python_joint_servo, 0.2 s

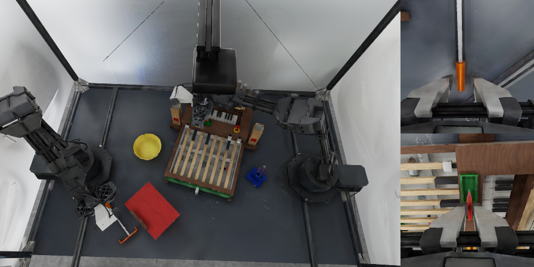R joints -24 32 -23 -1 79 -8, 198 -5 137, 1 1 -100, 97 -24 0, 6. L joints -53 -14 65 2 39 -8, -133 366 30, 0 0 -100, -69 73 0, 30. Camera -283 6 998, 43 0 -90, 4 -100 2
right.servo_j([-0.425, 0.553, -0.397, -0.017, 1.376, -0.134])
right.gripper.move(0.006)
left.servo_j([-0.931, -0.243, 1.132, 0.043, 0.689, -0.135])
left.gripper.move(0.030)

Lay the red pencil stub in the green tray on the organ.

right.servo_j([-0.424, 0.560, -0.379, -0.017, 1.369, -0.129])
right.gripper.move(0.000)
left.servo_j([-0.918, -0.163, 1.154, 0.045, 0.593, -0.125])
left.gripper.move(0.029)
